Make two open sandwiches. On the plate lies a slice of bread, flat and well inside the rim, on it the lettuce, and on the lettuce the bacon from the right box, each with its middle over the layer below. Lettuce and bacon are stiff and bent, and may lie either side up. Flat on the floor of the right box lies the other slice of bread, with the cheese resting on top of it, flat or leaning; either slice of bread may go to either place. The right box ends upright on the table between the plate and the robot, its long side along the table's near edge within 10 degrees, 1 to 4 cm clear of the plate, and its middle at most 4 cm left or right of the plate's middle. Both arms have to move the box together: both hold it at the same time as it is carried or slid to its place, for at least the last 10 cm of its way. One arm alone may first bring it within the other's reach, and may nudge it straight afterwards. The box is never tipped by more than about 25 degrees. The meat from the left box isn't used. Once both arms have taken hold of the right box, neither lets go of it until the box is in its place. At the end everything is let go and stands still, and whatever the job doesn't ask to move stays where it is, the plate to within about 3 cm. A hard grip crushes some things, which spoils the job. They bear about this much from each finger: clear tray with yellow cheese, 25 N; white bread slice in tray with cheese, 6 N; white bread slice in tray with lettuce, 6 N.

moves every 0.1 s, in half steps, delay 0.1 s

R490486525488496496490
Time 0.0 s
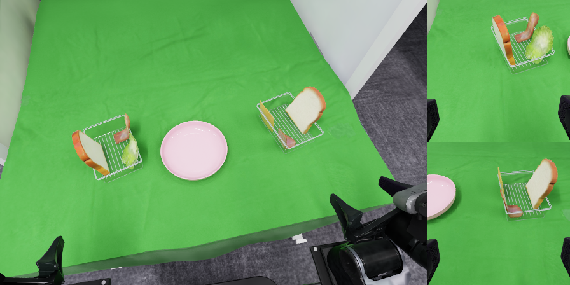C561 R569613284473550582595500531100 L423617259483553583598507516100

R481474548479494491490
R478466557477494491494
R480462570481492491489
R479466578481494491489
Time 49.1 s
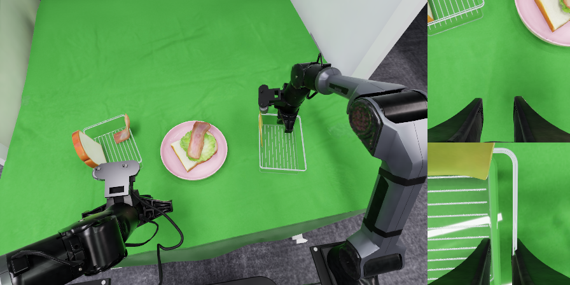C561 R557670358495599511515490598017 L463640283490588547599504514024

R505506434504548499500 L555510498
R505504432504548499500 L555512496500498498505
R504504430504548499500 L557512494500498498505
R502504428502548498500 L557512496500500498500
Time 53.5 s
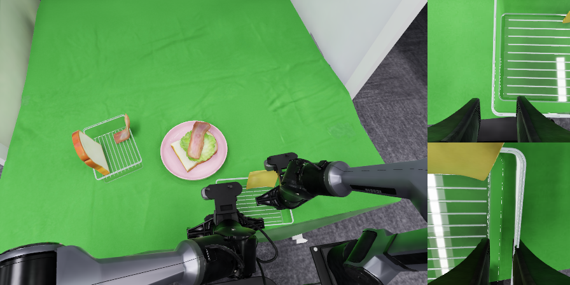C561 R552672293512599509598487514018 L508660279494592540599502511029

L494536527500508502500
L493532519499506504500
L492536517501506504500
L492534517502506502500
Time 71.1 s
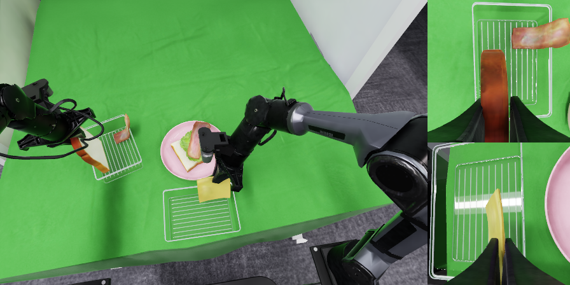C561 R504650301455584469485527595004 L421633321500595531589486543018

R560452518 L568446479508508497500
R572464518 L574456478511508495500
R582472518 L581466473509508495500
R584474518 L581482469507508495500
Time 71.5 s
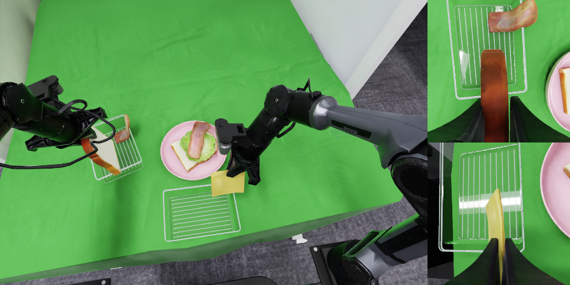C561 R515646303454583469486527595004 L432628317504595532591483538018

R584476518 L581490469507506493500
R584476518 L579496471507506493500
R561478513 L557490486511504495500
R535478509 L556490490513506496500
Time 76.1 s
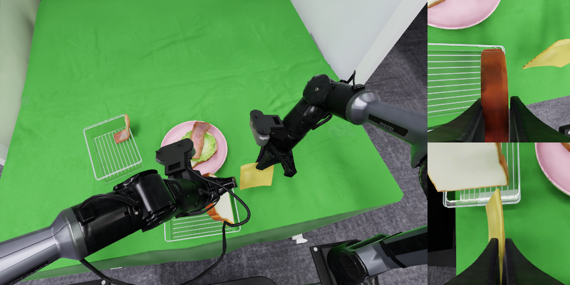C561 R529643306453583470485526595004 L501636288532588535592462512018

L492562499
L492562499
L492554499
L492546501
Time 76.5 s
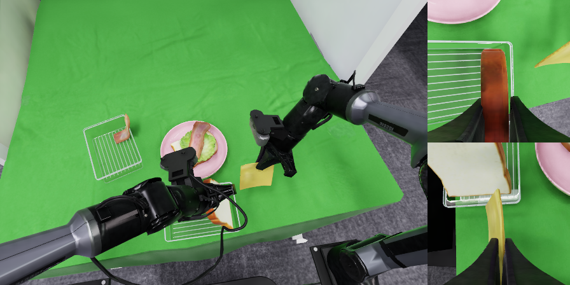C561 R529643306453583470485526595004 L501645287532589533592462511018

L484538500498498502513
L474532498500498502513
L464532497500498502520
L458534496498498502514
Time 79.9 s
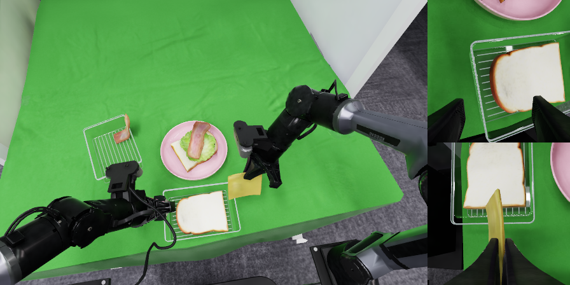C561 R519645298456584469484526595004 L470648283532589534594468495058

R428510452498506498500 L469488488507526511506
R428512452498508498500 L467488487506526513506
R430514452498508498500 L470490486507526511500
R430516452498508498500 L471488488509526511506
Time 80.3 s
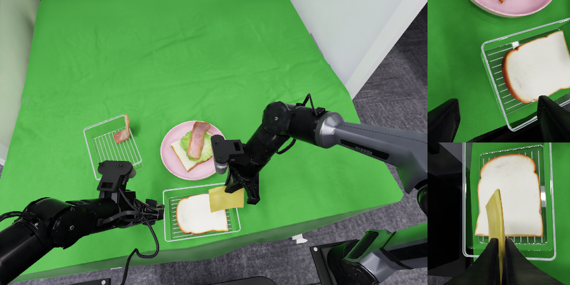C561 R507646290457585470485526595004 L464645282531589534595475479064

R428516452498508498500 L471486488509528511506
R429514456498508498500 L471488488507526511500
R449508475498506500500 L467484487508530513506
R471504492500506500500 L463480489512534514506
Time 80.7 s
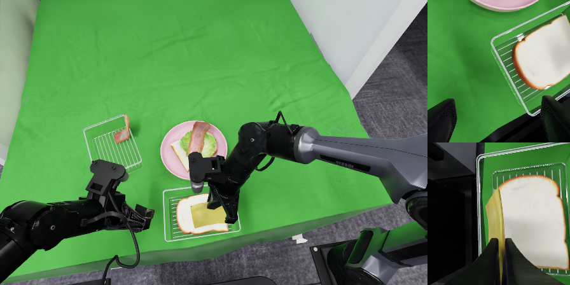C561 R498648282459586469487528595004 L459643280530589533592483464072

R486502502 L463476491512536514507
R490502503 L469478492510532514500
R492502503 L475482490509528511500
R494502503 L487488494505518505500
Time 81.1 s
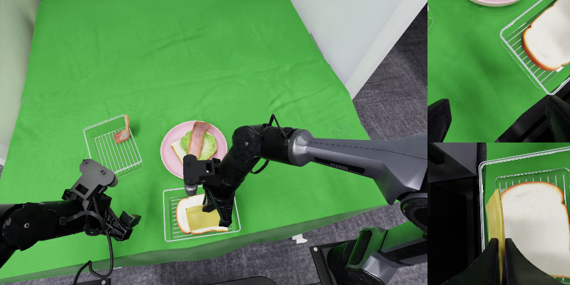C561 R497648282458586469488528595004 L452639279529589534584493446079

R494502503 L489492494503514505500
R496500501 L490492497504512503500
L490490497504512503500
L490490497504514503500
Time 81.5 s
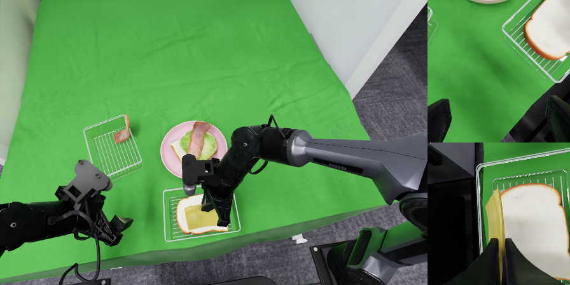C561 R496648282458586470489528595004 L450638278529589534580497440079

L491490495504514503500
L490490497504512503500
L496492497502508500500
L502496498
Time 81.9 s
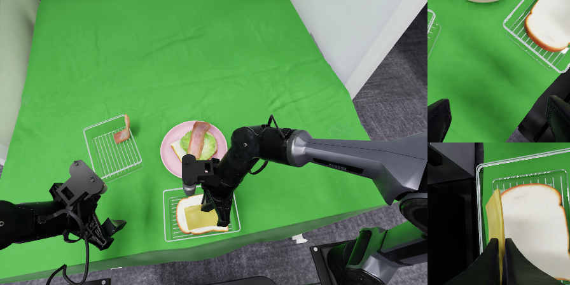C561 R496648282458586470489528595004 L447636278529589534575501434079

L504498499
L504498499
L504498499
L506498499
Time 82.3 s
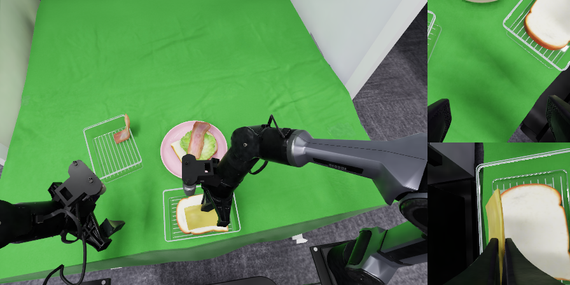C561 R496648282458586470489528595004 L447636278530589534575501433079

L504500501
hold
hold
hold
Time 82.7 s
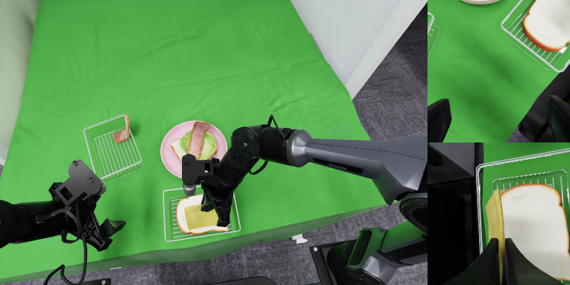C561 R496648282458586470489528595004 L448636278530589534575500434079

hold
R489512505500504500500
R481522509500506500500
R478538511500506500500
R482546510
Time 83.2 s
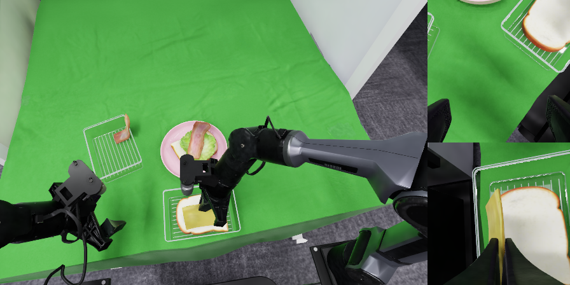C561 R494651283457586471492528596004 L448636278530589534575500434079

R491546505
R498544500
R504536503500500500511
R507530505498500498511
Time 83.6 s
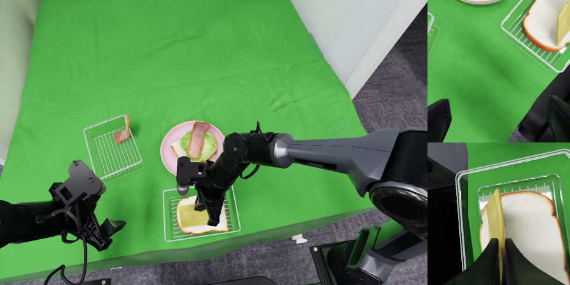C561 R492657284456585472493528596008 L448636278530589534575500434079

R506528513498498498513
R508530517498498498507
R506532529500498498505
R503532535
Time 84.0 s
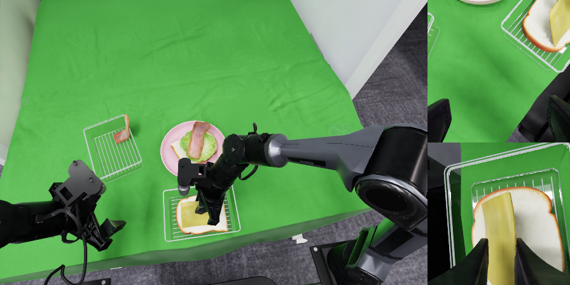C561 R492661286456585471493529596021 L448636278530589534575500434079

R500528540
R500524542
R500502542
R501482538
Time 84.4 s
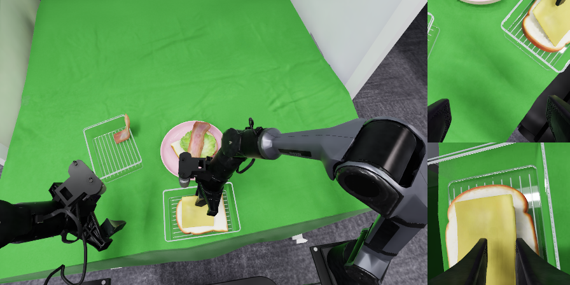C561 R491665294456585473494527596022 L448636278530589534575500434079

R504448533
R506428531
R510444518
R511466508
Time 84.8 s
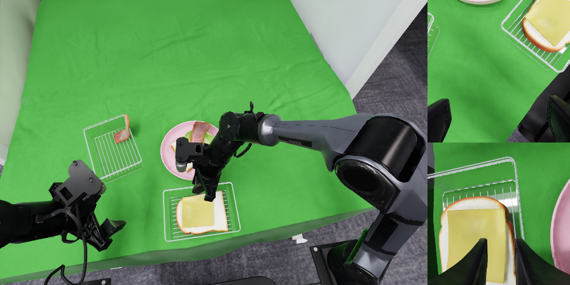C561 R489656299455585473494528596022 L448636278530589534575500434079

R512490500
R512496498
R512496500
R510496499
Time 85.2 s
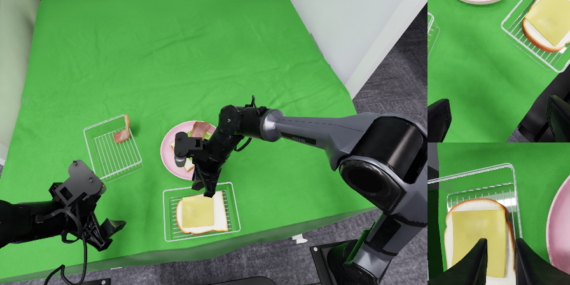C561 R490655299456585472493528596022 L448636278530589534575500434079

R508498501
R506498501
hold
hold
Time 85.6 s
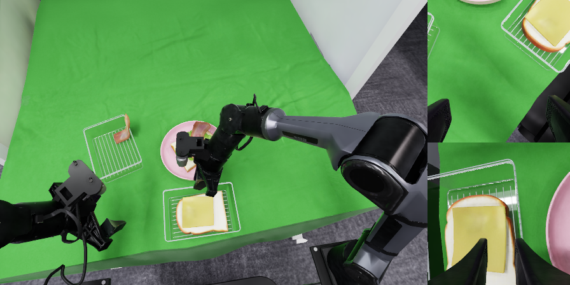C561 R491654299457586472493528596022 L448636278530589534575500434079

hold
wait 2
R529492498506504503518
R557484500513506506518
R560486502515506506509
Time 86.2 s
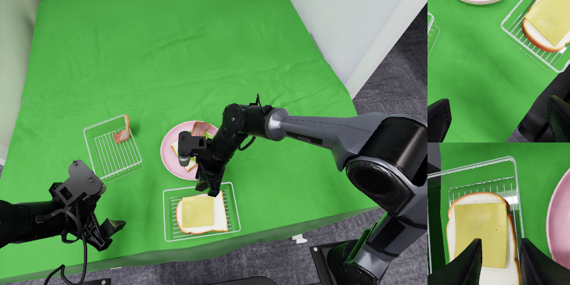C561 R496653298456586473494527596039 L448636278530589534575500434079

R562484505517506508519
R568482505519508509518
R560484504515508508509
R562484505517508508519
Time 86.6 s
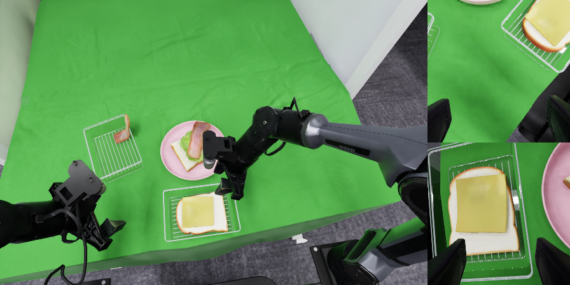C561 R507649299452586483496517598056 L448636278530589534575500434079

R562484505517508508519
R560484504517508508510
R538492503511506506500
R530494504509504505505
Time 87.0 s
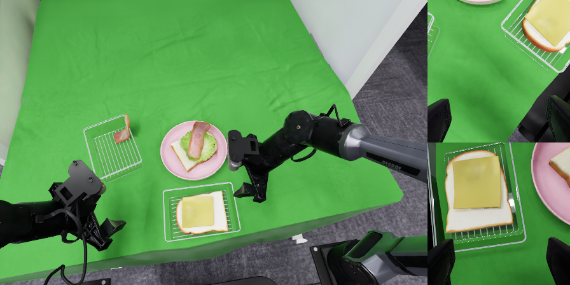C561 R517646299448585491499509600075 L448636278530589534575500434079

R528494504508504503505
R530494504508504503500
R526496502506504503500
R522498501506504503500
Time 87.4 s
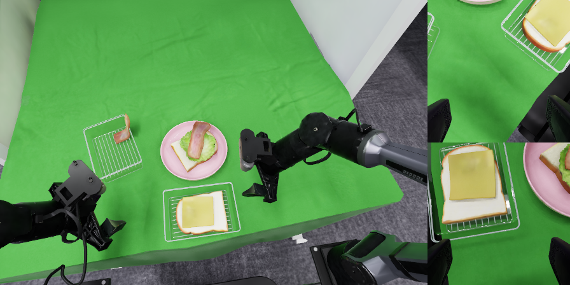C561 R521644300447584496501505600079 L448636278530589534575500434079

R518498499504502503500
R516498498504502503500
R516500498
R517500496502502502500
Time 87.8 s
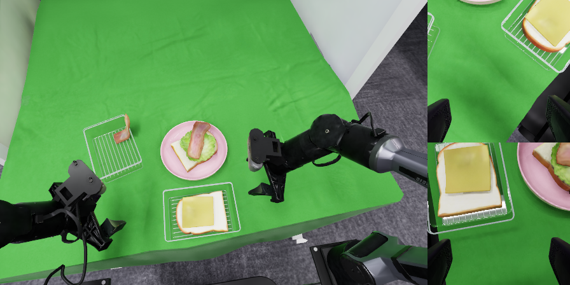C561 R525643301446584500502501600079 L448636278530589534575500434079

R511500495
R505502495
R501504494
R499504494
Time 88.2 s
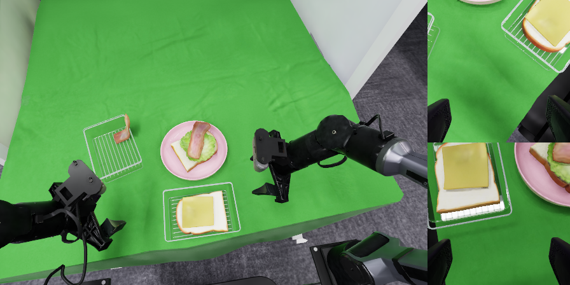C561 R526642301445584501502500600079 L448636278530589534575500434079

R499504494
R499504496
R499504496
hold
hold
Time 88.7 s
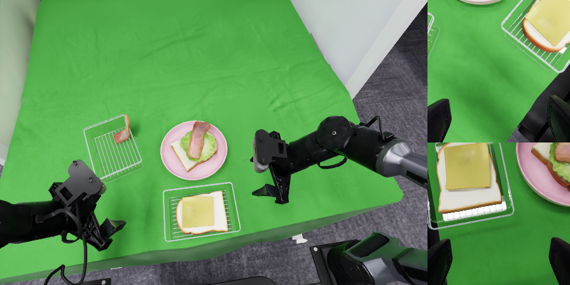C561 R526643300445584500502501600079 L448636278530589534575500434079

hold
hold
hold
hold
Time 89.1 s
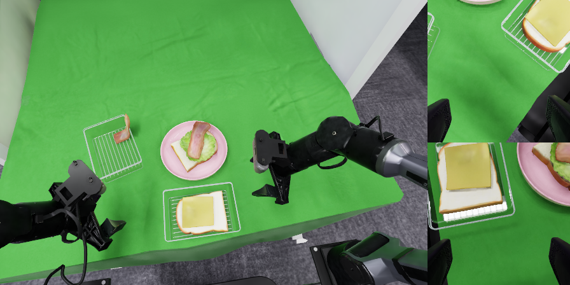C561 R526643300445583500502501600079 L448636278530589534575500434079

hold
hold
hold
hold
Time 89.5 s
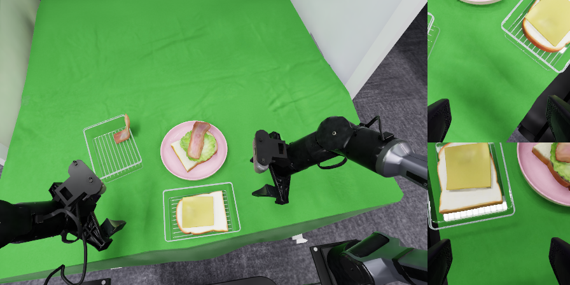C561 R526643300445584500502501600079 L448636278530589534575500434079

hold
hold
hold
hold
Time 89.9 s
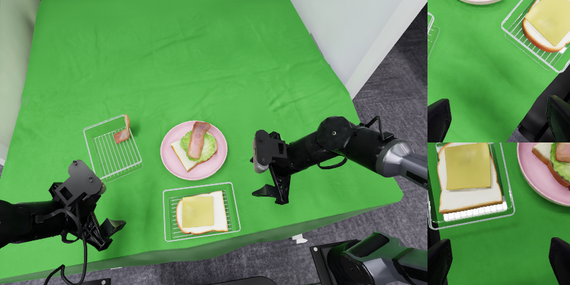C561 R526643300445584500502501600079 L448636278530589534575500434079

done
